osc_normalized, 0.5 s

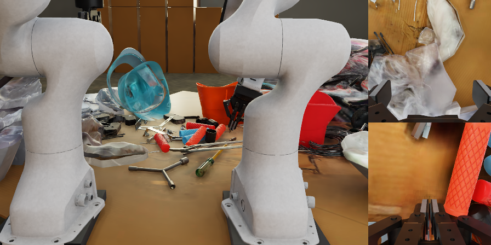R 558 -218 31, 3 31 -95, 8 95 31, 3. L 334 216 323, 2 1 -100, -100 2 -2, 85. Camera -678 -49 408, 96 1 -29, 1 -100 0

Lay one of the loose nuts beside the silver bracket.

[-0.052, -0.014, 0.070, -0.008, 0.002, 0.000, 0.57, 0.000, 0.000, 0.000, 0.000, 0.000, 0.000, -1.00]
